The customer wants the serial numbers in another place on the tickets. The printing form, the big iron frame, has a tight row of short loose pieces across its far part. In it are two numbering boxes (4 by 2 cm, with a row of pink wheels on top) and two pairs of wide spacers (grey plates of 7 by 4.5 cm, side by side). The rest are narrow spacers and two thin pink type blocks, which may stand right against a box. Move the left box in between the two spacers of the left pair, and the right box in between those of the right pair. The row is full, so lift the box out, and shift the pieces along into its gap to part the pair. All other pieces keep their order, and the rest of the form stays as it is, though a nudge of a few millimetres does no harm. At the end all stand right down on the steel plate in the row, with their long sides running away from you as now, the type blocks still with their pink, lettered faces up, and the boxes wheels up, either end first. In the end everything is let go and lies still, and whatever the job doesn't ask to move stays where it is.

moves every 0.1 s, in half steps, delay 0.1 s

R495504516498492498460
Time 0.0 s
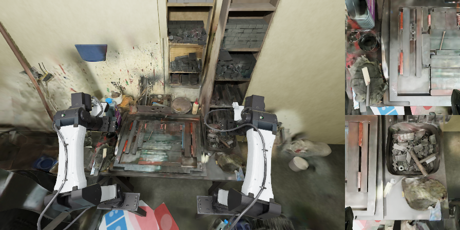C551 R568644344502589546600499497098 L416643351502587549600500496098

R490510533496482496460
R482516557493470492479
R473514574497460490500
R478502558501468492500
R476504558503466492500
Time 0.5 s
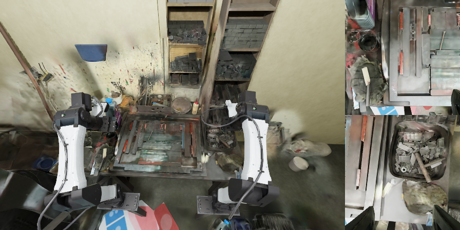C551 R565650354498592538599497513056 L416643351502587549600500496098

R471506564503462490500
R474504558503466492500
R470514558501464492500
R467514565503462492500
R468508556506466494500
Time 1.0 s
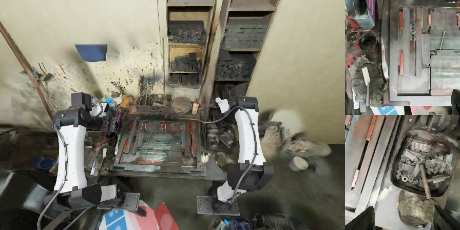C551 R560655364494594535594493534056 L416643351502587549600500496098

R464518557502464494500
R458520561504462494500
R460516557504464496500
R458524553502464496500
R454526555504462496500
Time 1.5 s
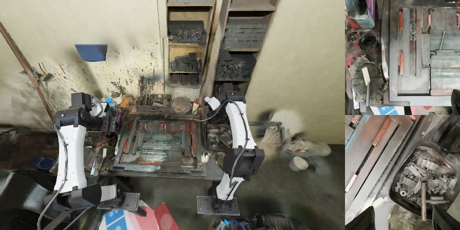C551 R554662374492595529584491553056 L416643351502587549600500496098

R454522551504464498500
R449528550502464498500
R446532552504462498500
R447528548504464500500
R445536546502462500500
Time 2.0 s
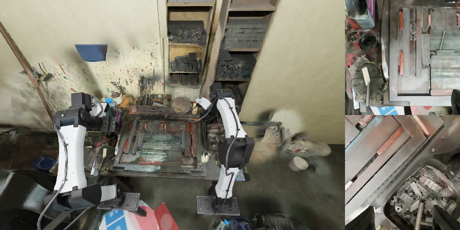C551 R545671382489596524570490571056 L416643351502587549600500496098

R443538546502462500500
R445536542504464500500
R439540541502462500500
R439542539502462500500
R440540536502464500500
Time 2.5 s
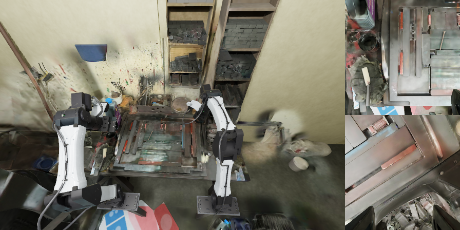C551 R536681389487597519553491585056 L416643351502587549600500496098

R438548533502462500500
R434548533504462502500
R436546531502464502500
R436550527500464502500
R439548522502464502500
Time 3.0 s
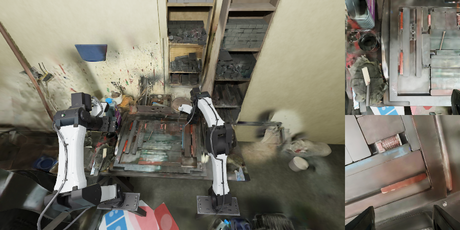C551 R526693394486598514532492594056 L416643351502587549600500496098

R445544518502468502500
R451534518502472504500
R457526515502476504500
R463520513502480506500
R467518510502484506500
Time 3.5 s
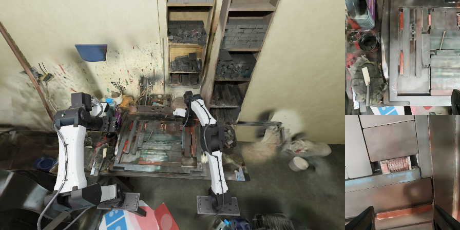C551 R519702395485598509517493598056 L416643351502587549600500496098

R469514512504486506500
R469512512504488506500
R471512510502488506500
R471512510502488506500
R471512510502490506500
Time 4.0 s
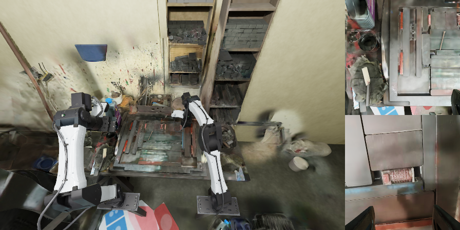C551 R516705395485598508511493599056 L416643351502587549600500496098

R475508510502492506500
R477502510502494506500
R481500509504494506500
R482498507502496506500
R482500505502496506500
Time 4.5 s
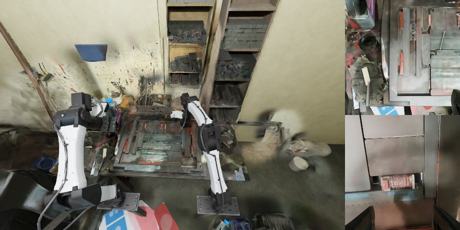C551 R515706396484598508509493599056 L416643351502587549600500496098

R482498505502496506500
R486500503
R490500505
R496500502
hold
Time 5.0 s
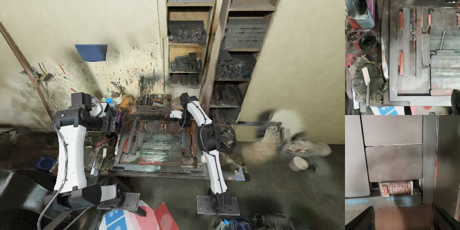C551 R513706396482598509507492599056 L416643351502587549600500496098

hold
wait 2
R494516500498498498500
R490528499496496496500
R488532495494496496500
R493532492494496496500
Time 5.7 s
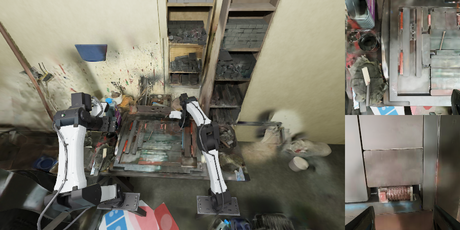C551 R512709396482598507505494600056 L416643351502587549600500496098

R502524494494498496500
R506520496
R506514496
R506514494496500498500
R506518494494500496500
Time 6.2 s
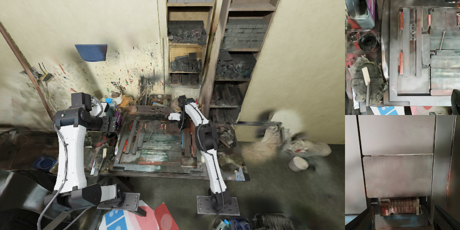C551 R511712396483598505504496600056 L416643351502587549600500496098

R507522491494500496500
R507522491494502496500
R507518489494502496500
R507516489494502496500
R507514489494502496500
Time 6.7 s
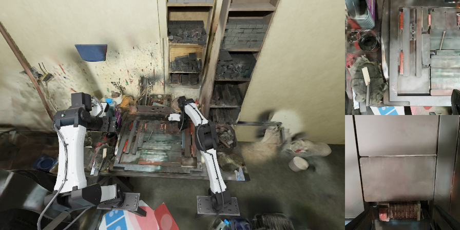C551 R511715396483598503504497600056 L416643351502587549600500496098

R507512491
R507508491
R508506493
R506504494
R506504496
R506504496
R506504496
R506504498
R504504498
R504504498
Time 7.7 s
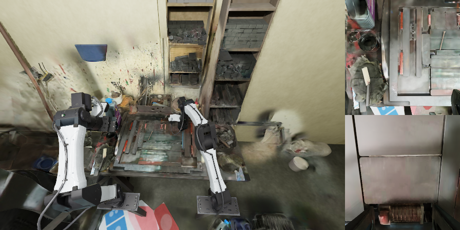C551 R511716396484599502504499600056 L416643351502587549600500496098

R504502500
hold
hold
R502502500500500500475
R500502498500500500475
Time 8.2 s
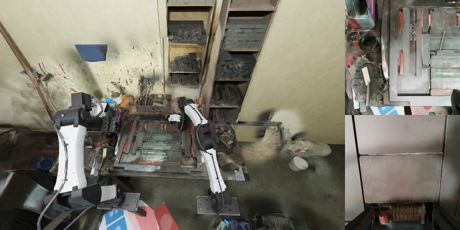C551 R512716396484599502504499600043 L416643351502587549600500496098

R500500498500500500488
R502502498500500500491
R502502498500500500491
R502502496498500500491
R500468502506500502490
R499432508514500505490
R499402512521500507490
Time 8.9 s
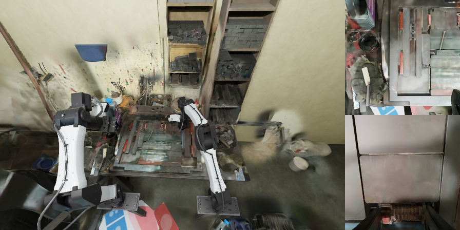C551 R512716395484599501504499600041 L416643351502587549600500496098

R495372518529500508490
R486376523529500516490
R477396522526498524490
R463438517519498537490
R451468512511496545490
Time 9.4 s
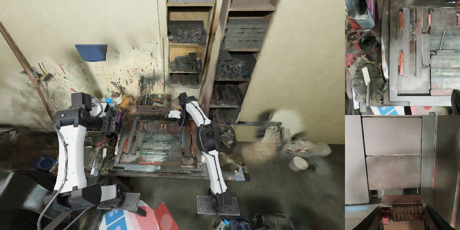C551 R509705398477597512504489599041 L416643351502587549600500496098

R448472504508494552490
R448462504508494558490
R448446502508492560490
R446442496508490560490
R451444493508490554490
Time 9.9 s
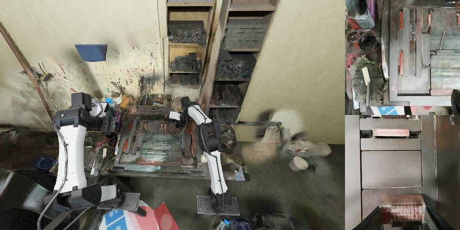C551 R503711398454588512506489599041 L416643351502587549600500496098

R459444491505490546490
R473458492502492532490
R482470495502496522490
R488470501503496516490
R492478501501498512490
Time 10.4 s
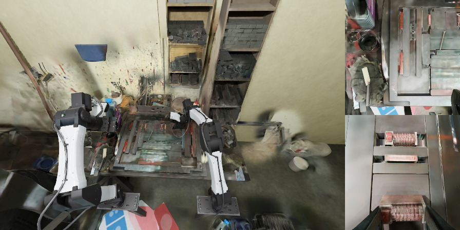C551 R498711396438578510505491600041 L416643351502587549600500496098

R494484502501498508490
R494490502501498508490
R494492502501498508490
R494498500499498508490
R494504498497498508490
R494510498497498508490
R496510498496498506490
R496510498496498506490
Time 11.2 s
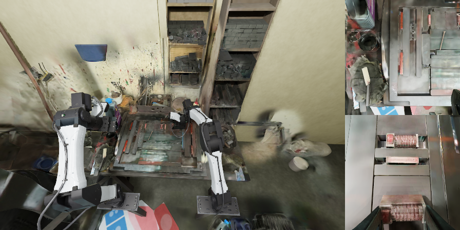C551 R497711396437577509504492600041 L416643351502587549600500496098

R496510500496500506490
R498510500496500504490
R498510500
R498510500
R498510500
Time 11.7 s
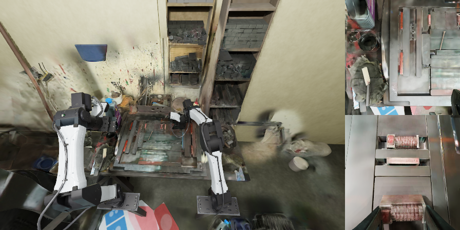C551 R497711396436576508505493600041 L416643351502587549600500496098

R498510500
R498508500
R500508502
R500508502
R502508502
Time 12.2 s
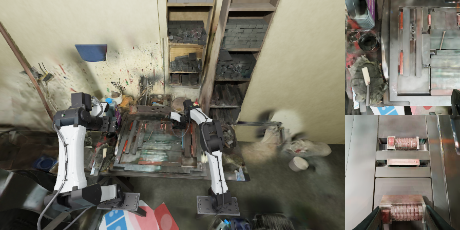C551 R497711396434575508505494600041 L416643351502587549600500496098

R520532499497502488490
R538556495492506478490
R542556495492506476490
R548554497492506476490
R550552498494506478490
R552550500497504480490
R548532505498504468490
R543516507499504458490
R539506513502504448490
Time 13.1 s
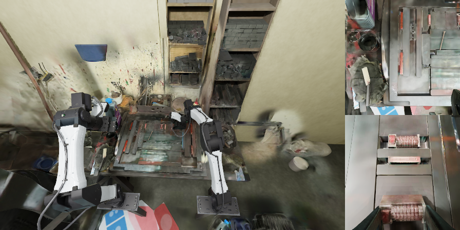C551 R499712395436577506505497600041 L416643351502587549600500496098

R530490520506504447490
R522484521509502453490
R524482520509502459490
R522480523508502465490
R518480523508504467490
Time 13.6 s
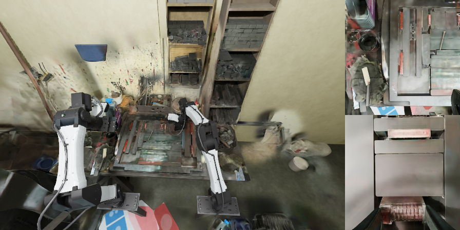C551 R501715394460592500504501600041 L416643351502587549600500496098

R514486523509504463490
R512492523511502459490
R514490521512502469490
R518494521511504479490
R517500513507504485490
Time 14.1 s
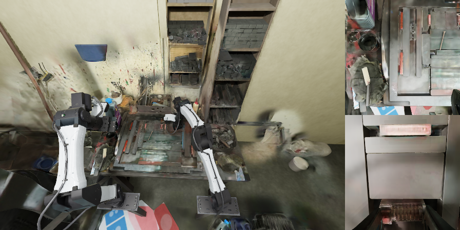C551 R501716396476597501504500600041 L416643351502587549600500496098

R515504509503502490490
R514510505501502490490
R514516505501502490490
R514518505501502490490
R516518501499502488490
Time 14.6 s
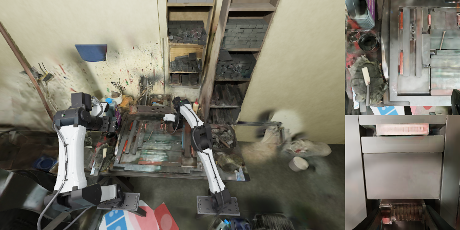C551 R501716396477597501504500600041 L416643351502587549600500496098

R516518501499502488490
R516518501499502488490
R516518501499502490490
R514518501499502490490
R516518499499502488490
R516518501499502490490
R516518501499502490490
R508506499500500494490
R500496500500500500490
R500492502502500500514
R502490504504500500514
R501454508510500501509
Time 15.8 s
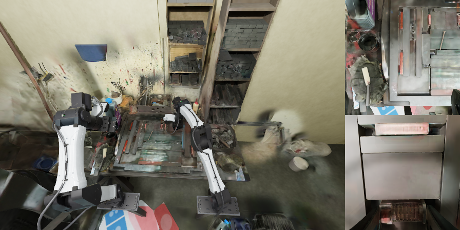C551 R501717396477597501504500600053 L416643351502587549600500496098

R499414514518500505500
R499390516523500506500
R499368518527500508500
R479378520527500516500
R462400523524502522500
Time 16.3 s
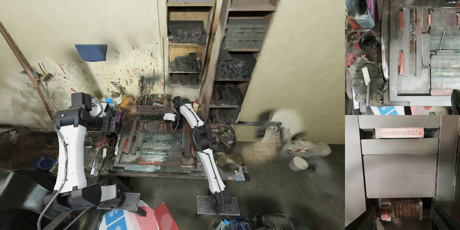C551 R500711397475597505504496600053 L416643351502587549600500496098

R437432517516500533500
R422454508509500539500
R434456499504500534500
R431452491502498532500
R433450495504496532500
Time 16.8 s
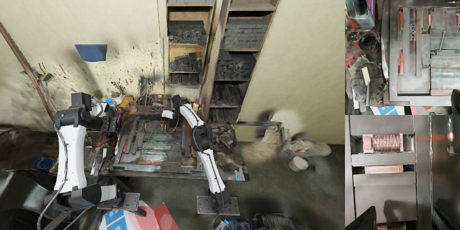C551 R491711401460591510507492599053 L416643351502587549600500496098

R437454494502496530500
R445456492502496528500
R457458493502498522500
R465462490501498518500
R465458492503496516500
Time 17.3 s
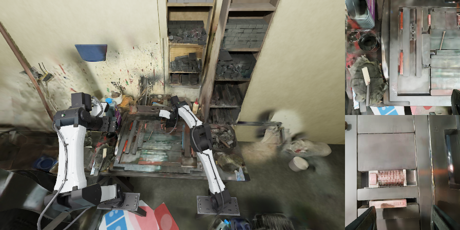C551 R484711401449585509508494600053 L416643351502587549600500496098

R465460492503496516500
R464458495503496518500
R465462492503496518500
R465466492501496516500
R473464490501496512500
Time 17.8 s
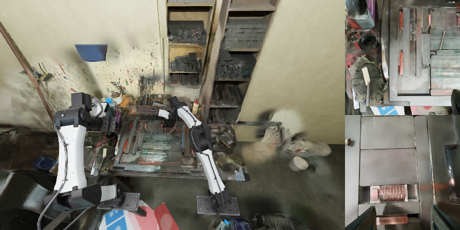C551 R480711400443582508508495600053 L416643351502587549600500496098

R475460494503496510500
R480462497505498508500
R484462499505498508500
R484464499505498508500
R484464499507498508500
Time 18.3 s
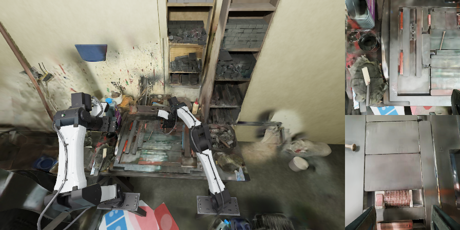C551 R479711399442581507508497600053 L416643351502587549600500496098

R486464501506498506500
R492468499504498504500
R496470500
R500470502
R500470504506500502500
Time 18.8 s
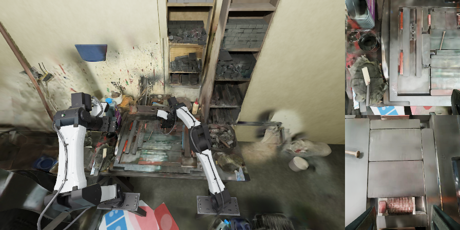C551 R477710399440580507507497600053 L416643351502587549600500496098

R500474504
R500482504
R502496502
hold
R502504500
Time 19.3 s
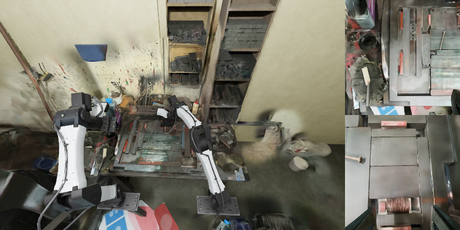C551 R477706400439579509507494600053 L416643351502587549600500496098

R502504500
hold
R502504500
R502504500
hold
R500504500
R502504500
hold
R502504500
R500504500
R494518496496498498500
R487528491
R485530493
R487540493494498498500
R493548490490498497500
R497552492490500497500
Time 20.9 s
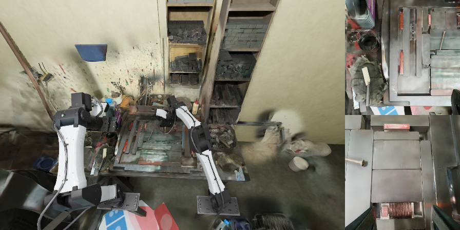C551 R476706399439579508505494600053 L416643351502587549600500496098

R498552494490500497500
R500554494490500497500
R500560494490500495500
R500560494490500495500
R499562492490500495500
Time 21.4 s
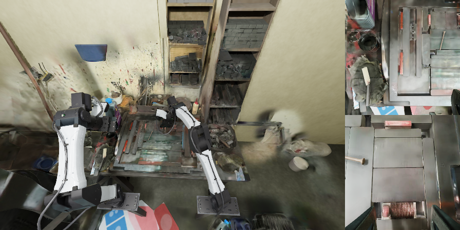C551 R476708398440579507505495600053 L416643351502587549600500496098

R499560492490500497500
R500556494490500497500
R499556492490500497500
R499554492490500497500
R499550492490500497500
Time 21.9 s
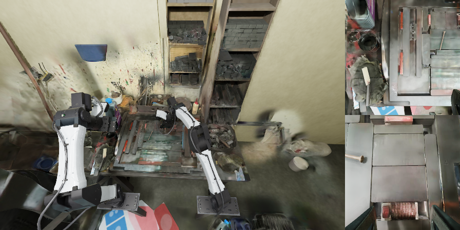C551 R476710398440580506505496600053 L416643351502587549600500496098

R500550494490500497500
R500550494492500497500
R498540494494500496500
R498514498
R498504500
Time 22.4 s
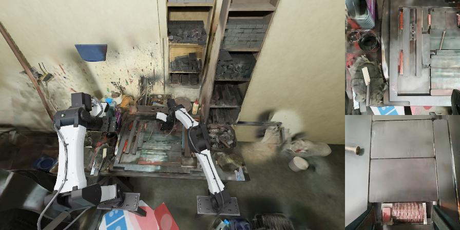C551 R476715397441581503505500600053 L416643351502587549600500496098

R498504502
hold
hold
hold
hold
hold
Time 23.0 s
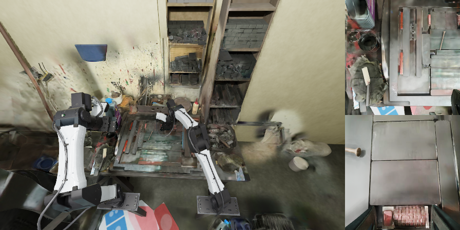C551 R475716397441581503505500600053 L416643351502587549600500496098

hold
R502500502500500500477
R502500502500500500477
R502500500500500500489
R502498500500500500491
